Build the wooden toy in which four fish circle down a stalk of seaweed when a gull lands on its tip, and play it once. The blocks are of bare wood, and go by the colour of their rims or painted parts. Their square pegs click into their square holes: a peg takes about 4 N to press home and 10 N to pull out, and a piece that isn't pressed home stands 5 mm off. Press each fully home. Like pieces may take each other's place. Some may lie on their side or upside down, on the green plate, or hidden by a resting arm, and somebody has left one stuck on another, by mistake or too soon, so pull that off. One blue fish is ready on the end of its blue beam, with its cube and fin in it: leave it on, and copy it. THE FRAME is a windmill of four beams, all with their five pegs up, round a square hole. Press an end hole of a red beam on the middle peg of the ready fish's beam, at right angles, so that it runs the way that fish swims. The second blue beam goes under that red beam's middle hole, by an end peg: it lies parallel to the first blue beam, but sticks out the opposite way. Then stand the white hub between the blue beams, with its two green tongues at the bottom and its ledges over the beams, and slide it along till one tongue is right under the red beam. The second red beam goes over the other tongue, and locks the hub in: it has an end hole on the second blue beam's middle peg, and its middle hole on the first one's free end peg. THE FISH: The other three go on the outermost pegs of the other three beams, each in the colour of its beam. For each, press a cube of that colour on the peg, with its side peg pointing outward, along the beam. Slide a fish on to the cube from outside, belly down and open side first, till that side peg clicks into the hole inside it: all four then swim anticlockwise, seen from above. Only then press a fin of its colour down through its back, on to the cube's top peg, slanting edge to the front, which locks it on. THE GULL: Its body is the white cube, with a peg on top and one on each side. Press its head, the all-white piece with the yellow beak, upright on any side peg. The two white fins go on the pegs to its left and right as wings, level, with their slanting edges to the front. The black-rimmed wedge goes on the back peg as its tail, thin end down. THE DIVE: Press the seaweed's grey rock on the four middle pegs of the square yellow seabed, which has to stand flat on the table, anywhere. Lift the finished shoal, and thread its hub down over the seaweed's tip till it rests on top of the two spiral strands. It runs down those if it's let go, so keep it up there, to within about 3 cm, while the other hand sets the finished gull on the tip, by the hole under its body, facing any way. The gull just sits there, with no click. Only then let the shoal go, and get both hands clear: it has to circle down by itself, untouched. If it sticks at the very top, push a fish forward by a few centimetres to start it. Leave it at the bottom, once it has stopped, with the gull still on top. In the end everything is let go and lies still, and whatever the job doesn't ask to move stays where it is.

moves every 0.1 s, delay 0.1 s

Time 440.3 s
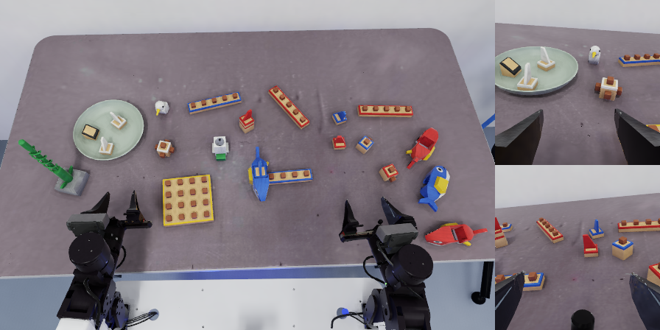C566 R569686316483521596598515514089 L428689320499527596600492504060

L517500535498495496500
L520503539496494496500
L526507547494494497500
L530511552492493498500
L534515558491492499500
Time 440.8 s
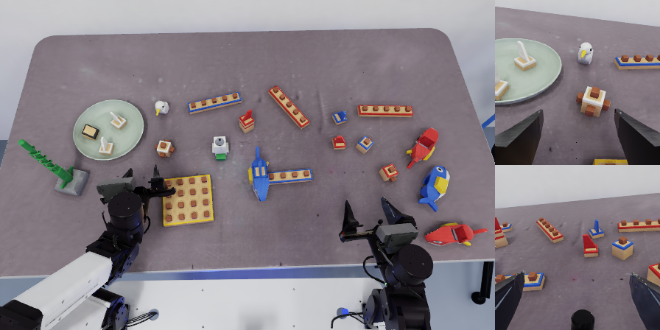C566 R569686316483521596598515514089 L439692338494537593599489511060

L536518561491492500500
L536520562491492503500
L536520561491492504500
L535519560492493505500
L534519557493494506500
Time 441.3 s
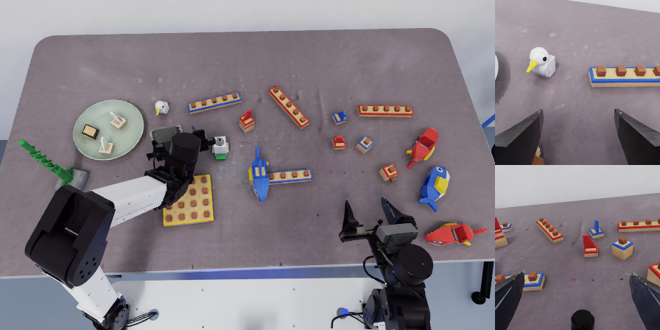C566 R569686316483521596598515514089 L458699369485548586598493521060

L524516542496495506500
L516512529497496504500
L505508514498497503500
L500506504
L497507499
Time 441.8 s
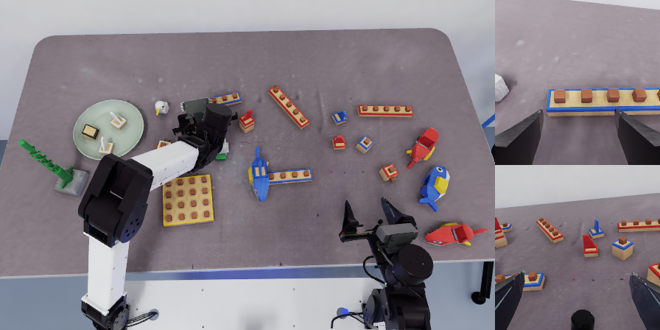C566 R569686316483521596598515514089 L469702386479551584597499525060

L498506500
L498506500
L498506500
L498505499
L499502500
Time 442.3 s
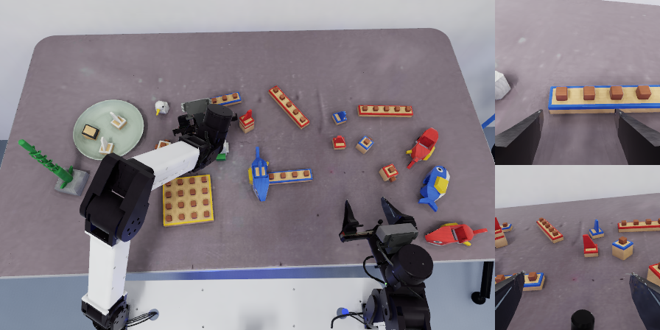C566 R569686316483521596598515514089 L468703385477551583596500526060

hold
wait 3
L499502505
L498505509
L494510517
L492513523
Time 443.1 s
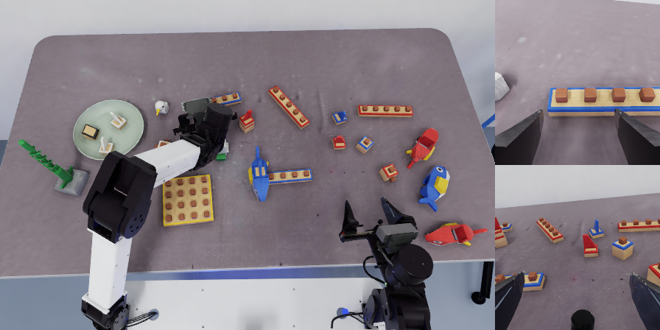C566 R569686316483521596598515514089 L467705388476551583596500527060

L493512523501501499500
L495510519
L499506514
L500503510
L500501505500501500460
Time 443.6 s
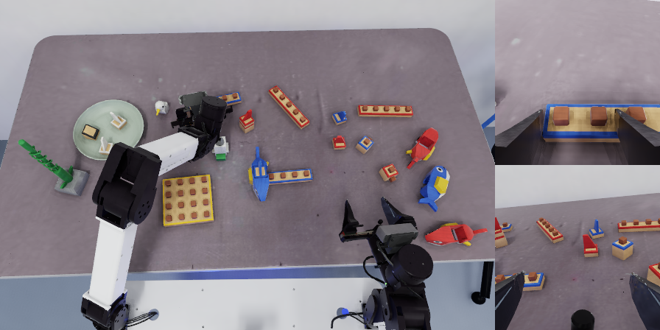C566 R569686316483521596598515514089 L464710396476551583596500528060

L501501502500501500460
L501500501500501500460
L501501501500501500460
L501501501500501500460
L501500501500501500460
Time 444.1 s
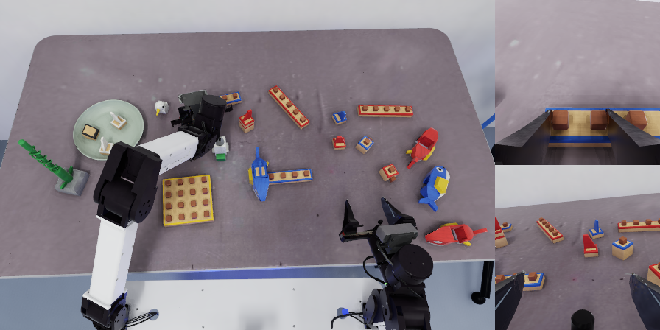C566 R569686316483521596598515514089 L464710397476551583596499528045

R504500503499501500500 L501496500
R507500506498503500500 L500492499499500500490
R516494516498506499500 L506478494498500500490
R525489524498508499500 L512464489497500500490
R536489531495512498500 L526450483498500499490
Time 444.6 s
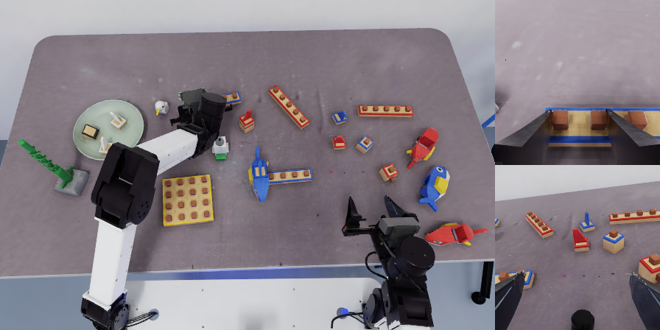C566 R573688319489528595598516507089 L465707396476553581596501527045

R540492535492513498500 L537446476497500498490
R548496540488516498500 L544451467496500498490
R555499543486519498500 L546456463496500498490
R556499544485520498500 L547466458496499499490
R555500543484519499500 L549473454497499499490
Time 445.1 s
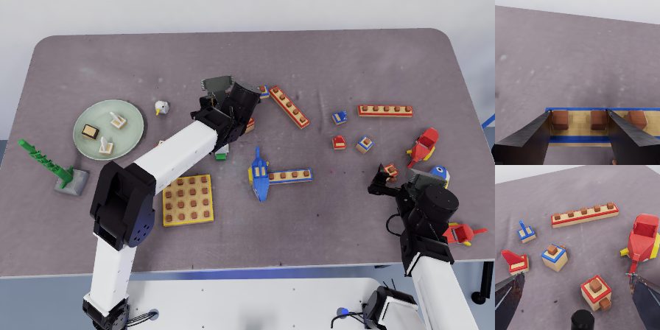C566 R595687338512546588597513479089 L486684384481557580597499524045

R542501532488514500500 L548482448498500500490
R529502521491510501500 L548489446499500500490
R513502510495505501500 L545497443500500500490
R504502504 L542500442501501500490
R500502500 L538510442502501501490
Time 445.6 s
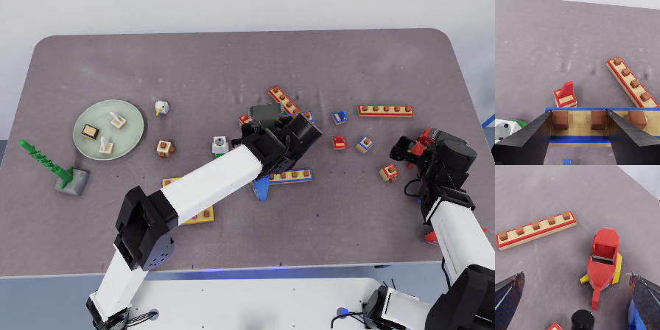C566 R610686350527558577592508462089 L512677358485559579598499519045

L535517443504501500490
L529530446505502500490
L525540448505502500490
L519544460505501500490
L514544469504501500490
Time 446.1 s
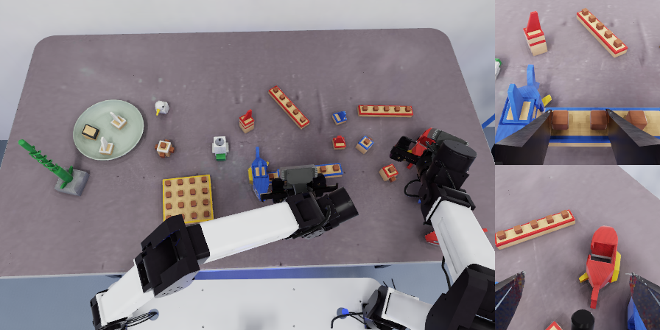C566 R610686350527558577592508461089 L529691331490557582599500512045

L506536484503500500490
L502529493503499500490
L498518500503498500490
L497511501
L498503501
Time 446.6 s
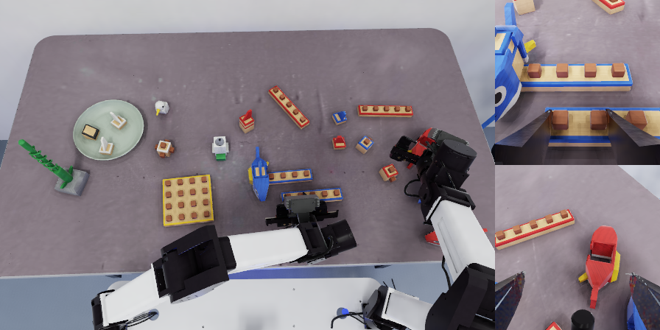C566 R610686350527558576592508461089 L531708324491556582599500511045

L498499501
L497498501
L497497501
L497497501
L497497501
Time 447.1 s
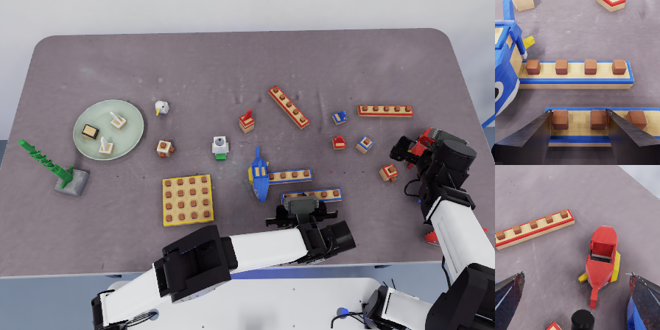C566 R610686350527559576592508461089 L531709324491555583599500511045

L498498500
L499498500
hold
hold
hold
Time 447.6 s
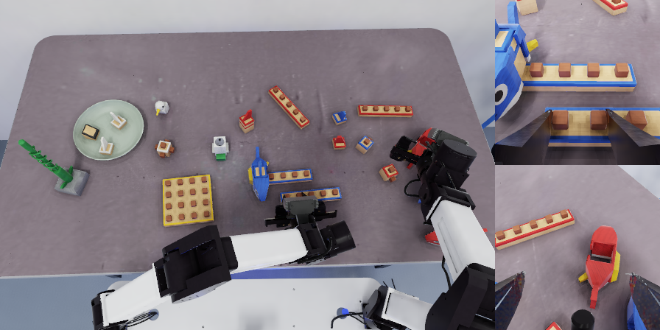C566 R610686350527559576592508461089 L531708324490554583599500512045

hold
L500502500
L501504500500501499490
L501506500
L501506500
L501503500
L500503500
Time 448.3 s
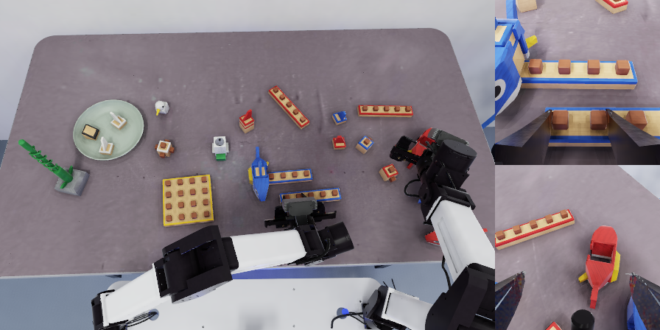C566 R610686350527559576592508461089 L531710324491554584599499512045

L500502500
hold
hold
hold
L500501500500500500517
L499500500500500500517
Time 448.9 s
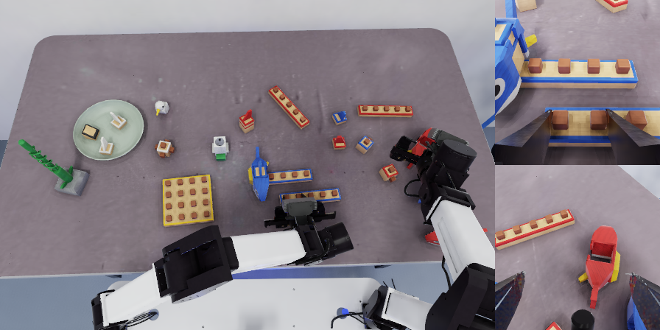C566 R610686350527559576592508461089 L531710324491554584599499511045

L499500500500500500515
L500499500
L500499500
hold
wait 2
R492503505499496499468 L499498495
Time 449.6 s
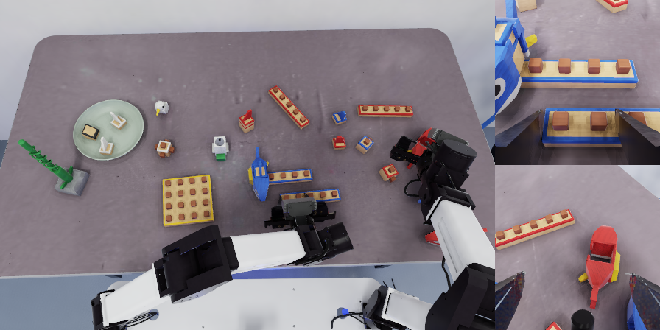C566 R610686350527559576592508461089 L531710324491554584599499511060

R484505510498493499468 L498495491
R465508521495486499480 L497486483498499502500
R451510529494481498500 L496478477498499502500
R440514534492477497500 L486464488494500502495
R437515535491475497500 L476455501492499502495
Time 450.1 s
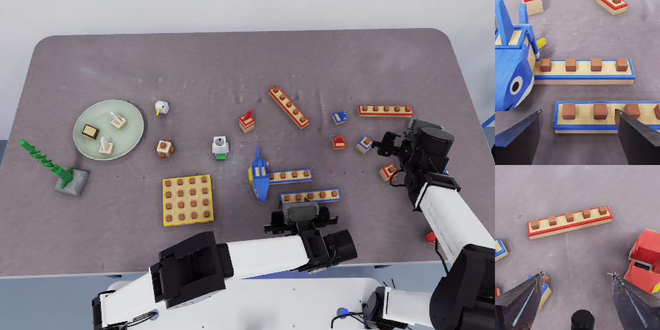C566 R596690359514563576597505478057 L530703319490556583599501511060

R436515536491474497500 L464454521488499502500
R436516535492474497500 L456461530486500503500
R436517534492474497500 L450473538485502502500
R436517533492473497500 L448482540485504500500
R436517533492473497500 L448496542487506498500
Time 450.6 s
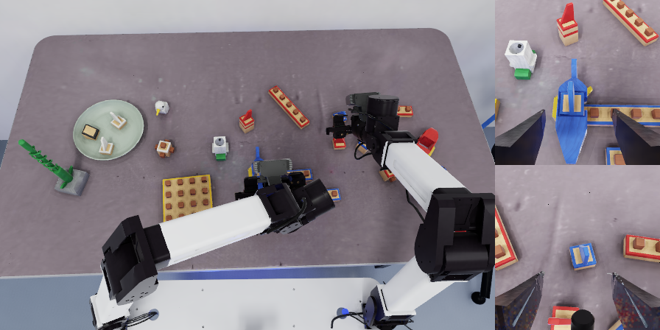C566 R565696377488572568598500517057 L510683331488569571599504513056

R436518532491473498500 L450505544490507496500
R439517530492475498500 L456521540493507496500
R443516527493477498500 L461531536496507496500
R459512520495483498500 L474530523497505497500
R473510513497488499500 L484522515499504498500
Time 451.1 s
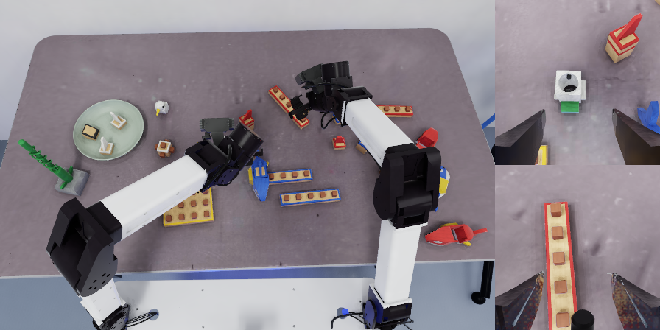C566 R537702395467578553585500552057 L485691349494579561600502508056

R488507505498494500500 L496510507500503498500
R496505500499497500500 L503503502
R499504498 L505499502
R499504499 L504499501
R499503499 L504499501
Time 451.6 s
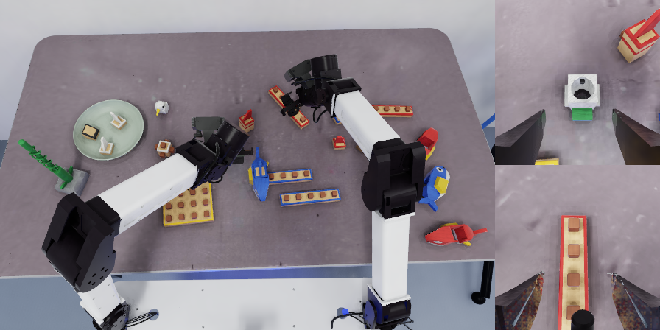C566 R532703397465579550581500558057 L482695352496580560600501505056

R500503499 L504499501
R500503499 L503500501
R499503499 L502500501
R500502499
R500501500
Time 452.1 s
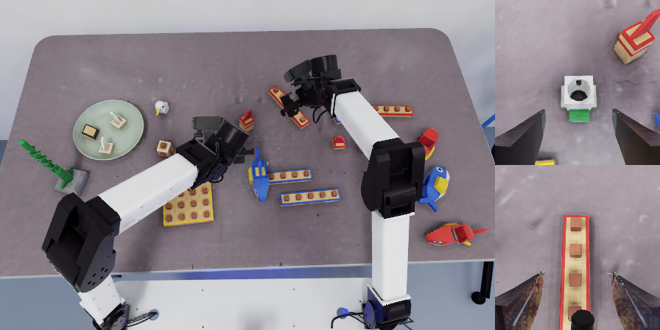C566 R532703397464579549581500559057 L482695352497580560600500505056

hold
hold
hold
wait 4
R498504503
R496508506
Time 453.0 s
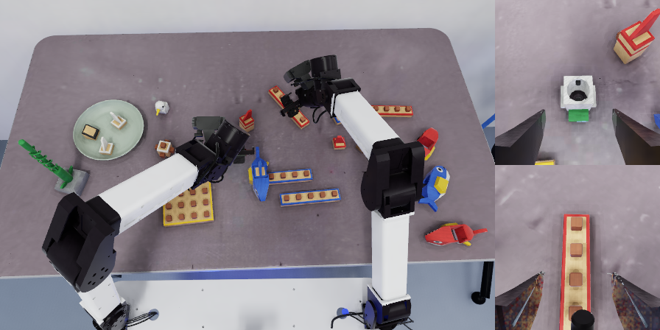C566 R532704397464579549581501559057 L483695352497580560600500505056

R493515511
R490519515
R489520514
R490517511
R494511508
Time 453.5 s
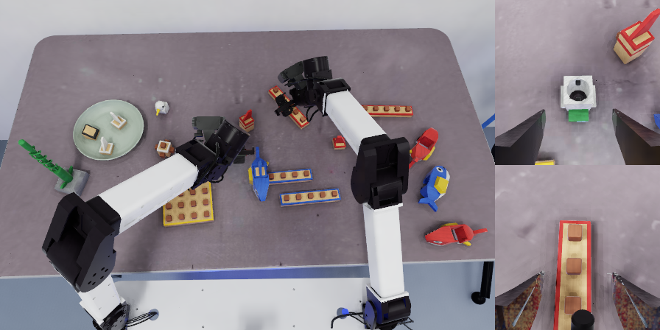C566 R529711402463580548580501560057 L483695352497580560600500505056

R496507506
R498503504501501500460
R499501502501501500460
R499500502501501500460
R500500501500501500470
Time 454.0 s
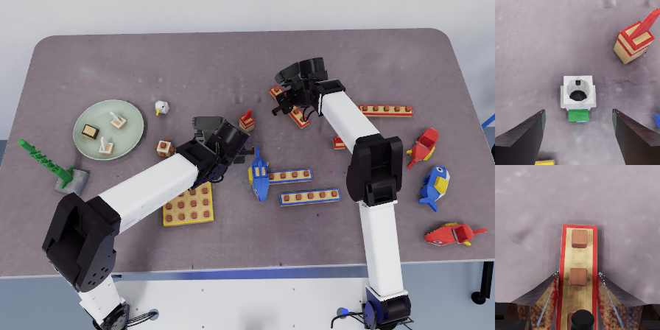C566 R527714404463579548580501560032 L483695352497580560600500505056

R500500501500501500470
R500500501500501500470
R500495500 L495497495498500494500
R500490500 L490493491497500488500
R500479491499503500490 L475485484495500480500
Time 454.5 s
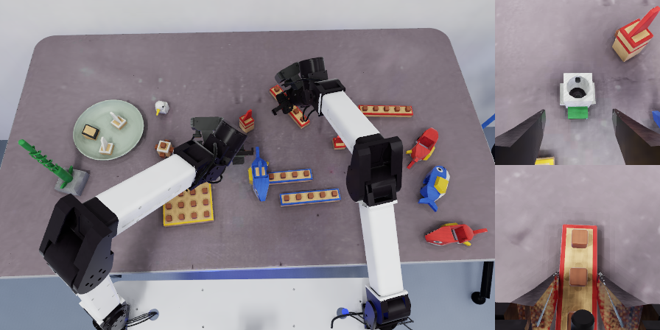C566 R527714404464580548580501559032 L482694351501581559600496504056

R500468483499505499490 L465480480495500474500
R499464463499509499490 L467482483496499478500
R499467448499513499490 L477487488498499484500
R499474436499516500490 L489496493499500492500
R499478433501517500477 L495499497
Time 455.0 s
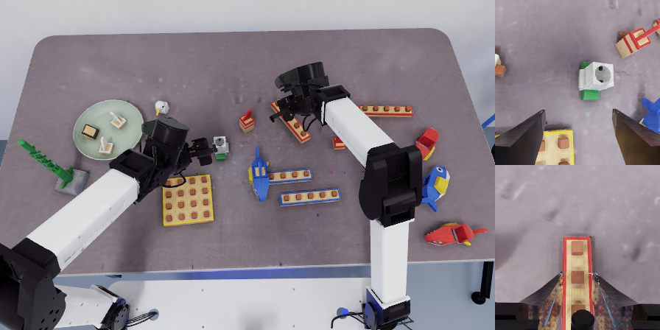C566 R527702387472582549587501549014 L468687344524580555594466508056

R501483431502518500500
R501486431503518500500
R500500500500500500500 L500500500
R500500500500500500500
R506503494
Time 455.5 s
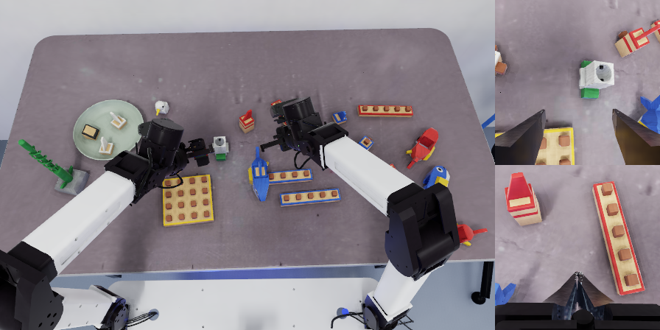C566 R526698365481583553594500534000 L468687344526580555593465507056

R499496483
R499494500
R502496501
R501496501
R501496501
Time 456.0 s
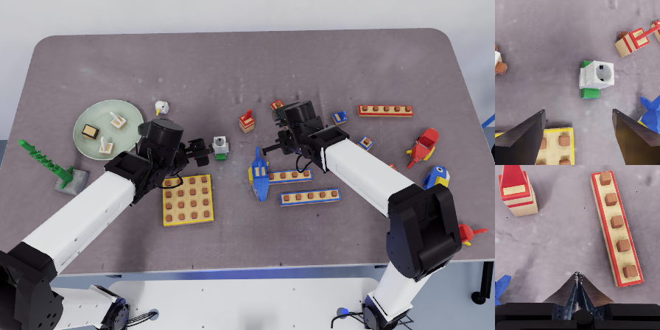C566 R526699362481583552594499535000 L468687344526579555593465507056

R502498510502496501540
R503501519502492501540
R509506539503486502540
R512511552504482502526
R513511546505486501513
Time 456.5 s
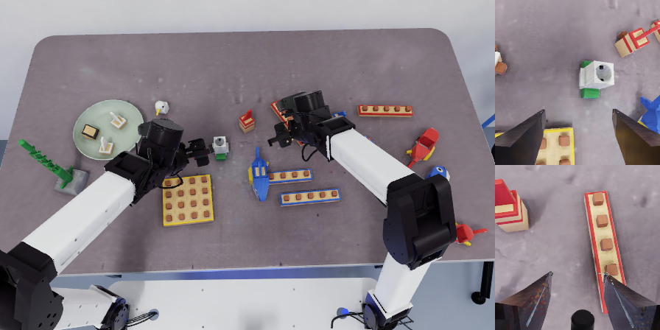C566 R529699373475581553590501543047 L468687344526579555593465507056

R509508532504490501505
R500504515502493500500
R498502505501496500500
R498503500
R498503499
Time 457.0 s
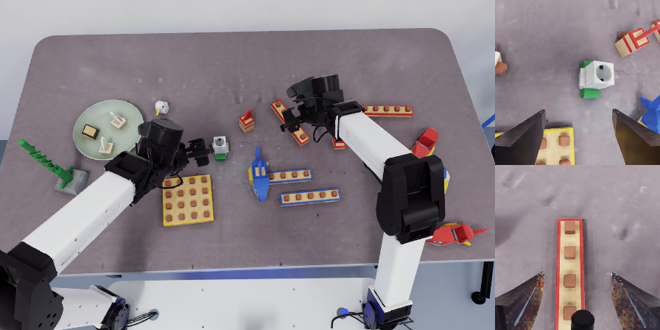C566 R534701384469578554586499551056 L468687344526579555593465507056

R498503499
R498503499
R498503499
R498502499
hold
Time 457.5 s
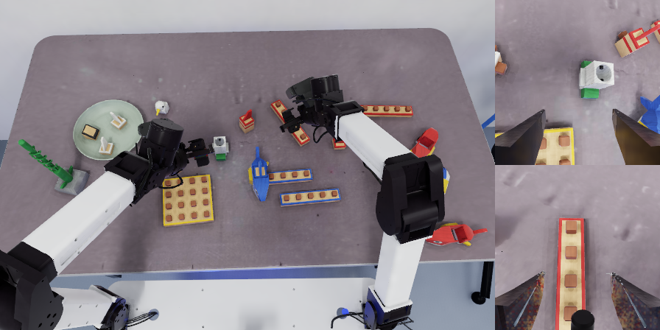C566 R533702384468578553586499552056 L468687344526579555593465507056

hold
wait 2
R498505503499499501500
R496509505
R492517509
R489521513499499500500
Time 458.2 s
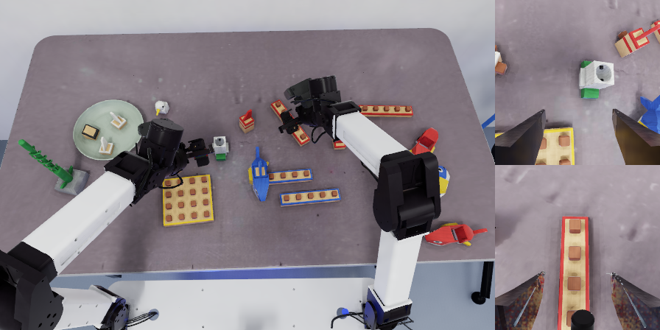C566 R532705385467579552585501553056 L468687344526579555593465507056

R489521514
R492518512
R495511509
R497506507
R499501504501500500460
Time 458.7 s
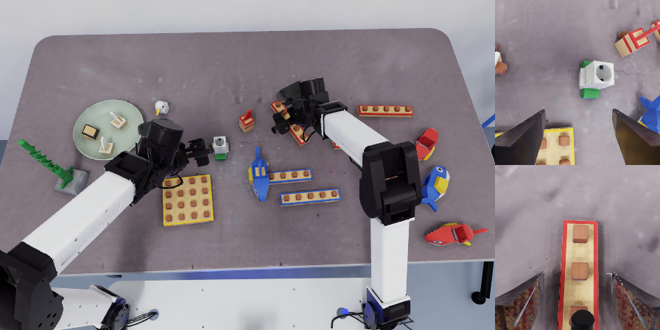C566 R528714389466580550584501554056 L468687344526579555593465507056

R500499503500500500460
R500499502500500500460
R501500500500501500470
R501500500500501500470
R501499500500501500470
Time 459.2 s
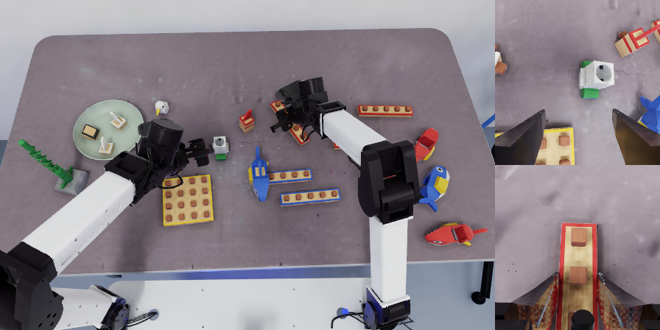C566 R527714390466579551584501555032 L468687344526579555593465507056

hold
R502495500
R503490500499501499490
R503478491499504499490
R503466482499507499490
R500463462499512500490
R499468446498515500490
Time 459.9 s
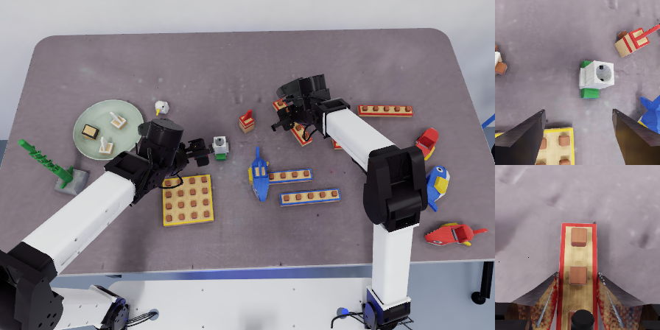C566 R529707385470581551587501550032 L468687344526579555593465507056

R499476435499518500490
R500480431500520500490
R500486430503520501490
R500489431505520502490
R499497438506518503490
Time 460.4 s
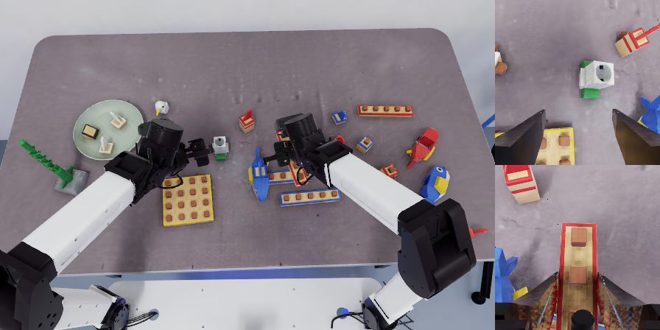C566 R527698351485582555596500527032 L468687344526579555593465507056

R498503446507516503490
R499512466506511503490
R500517484504506502490
R501514497503504501490
R501510501
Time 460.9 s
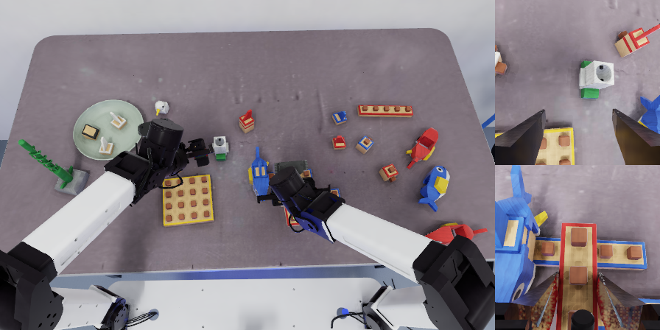C566 R526704331492579561599500513032 L468687344526579555593465507056

R501503502
R501498503
R501496503
R501497503
R501497502
R501497502
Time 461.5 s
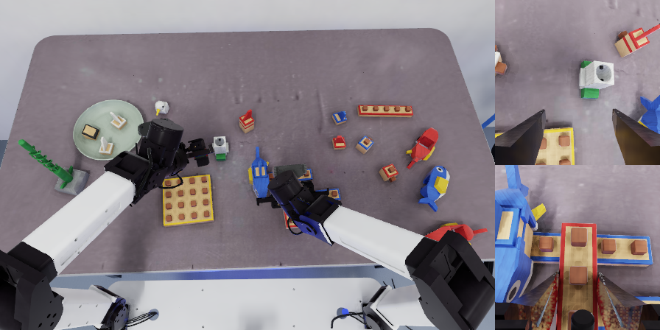C566 R526706331492578562599500512032 L468687344526579555593465507056

R501497502
R501498501
R500498501
hold
hold
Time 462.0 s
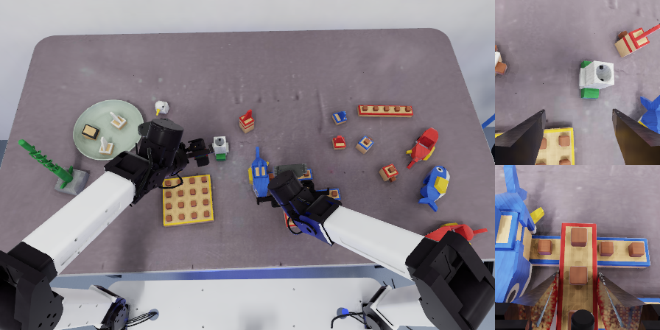C566 R526706331493578563599500511032 L468687344526579555593465507056

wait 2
R499500499
R499501499
R499502499
R499504499
R499506499
R500508499
R501507499
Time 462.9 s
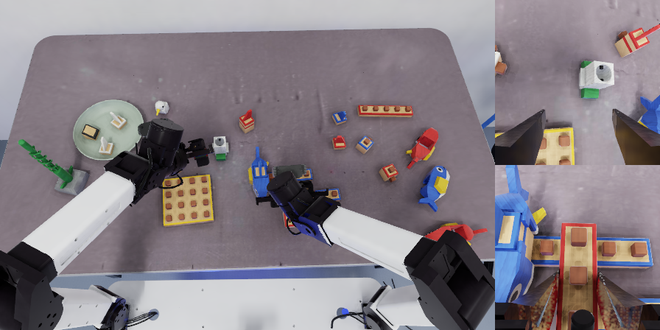C566 R526706331492577563599501511032 L468687344526579555593465507056

R501507499498499500490
R501507500497499499490
R499506500496499499490
R499505500496499499490
R499504499497499500490
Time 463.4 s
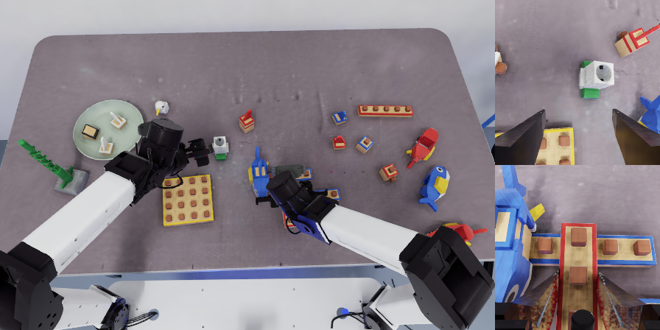C566 R526708332493578562599500511032 L468687344526579555593465507056

R499504499
R499503499
R499503498
R499503498
R499503499
R500502499
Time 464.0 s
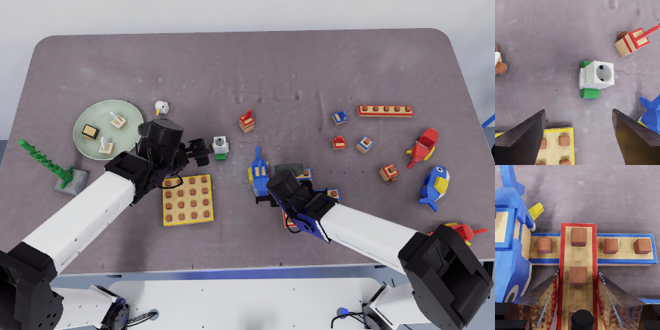C566 R526708332493579561599501511032 L468687344526579555593465507056

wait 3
R501505496498499499490
R502509492495499499490
R504515486492498498490
R506521480489497497490
R508527475486496496490
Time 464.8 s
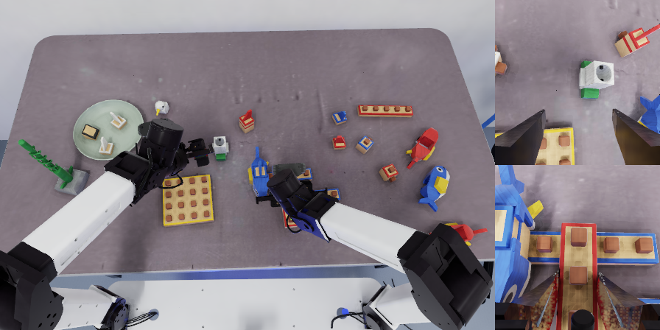C566 R526709332492580560599501511032 L468687344526579555593465507056

R509533469483495496490
R510535467482495495490
R511535465482494495490
R510533467483495495490
R510532467483495495490
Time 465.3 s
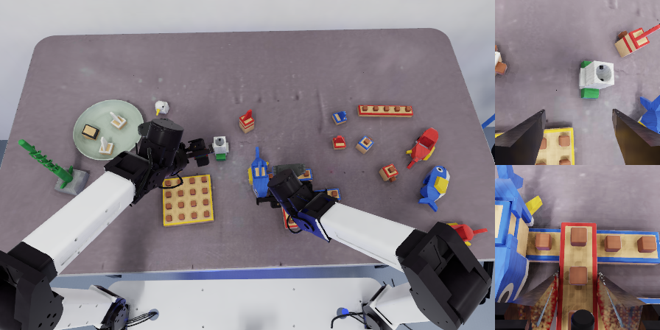C566 R526710332491581559599502512032 L468687344526579555593465507056

R510532467482495495490
R510531467483495495490
R510531467483495495490
R510531467482495495490
R510532467482495495490
R510532467482495495490
R505513486493498498490
R500493506503501501490
R501497504502501500518
R502501500500500499518
R502501500500500500515
hold
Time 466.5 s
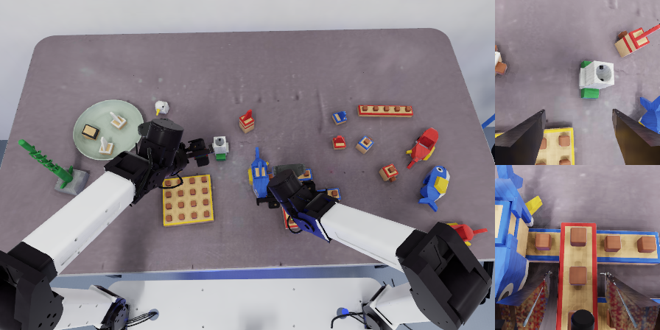C566 R526710332491581559599501513047 L468687344526579555593465507056

hold
hold
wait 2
R501497496500501500500 L505504504498499506500
R502494493499501499500 L510508507496499512500
R507485489 L523514515495500520500
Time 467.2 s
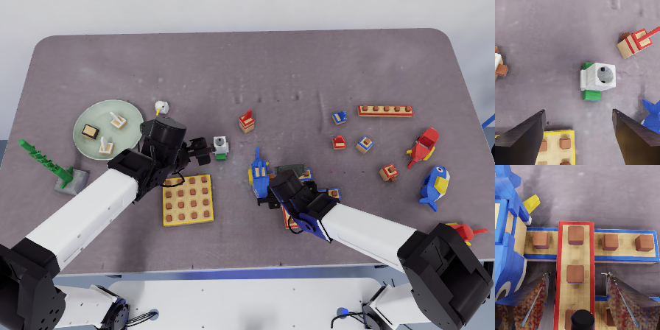C566 R527710331491581558599501513048 L469688345522581554595469508056

R510478486498500497500 L532517521495501526500
R521474500497500497522 L529515519496501522500
R532476513495501496522 L520511512497501516500
R544482529493501495513 L508505506499500508500
R549486538492500495500 L502503502499499503500
